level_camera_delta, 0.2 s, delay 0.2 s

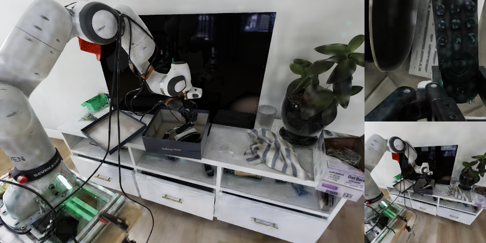R 2 623 874, 9 100 -1, -60 6 80, 36. Camera 714, -4 57 82, 100 6 0

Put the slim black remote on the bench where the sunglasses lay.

R500499500500500500464
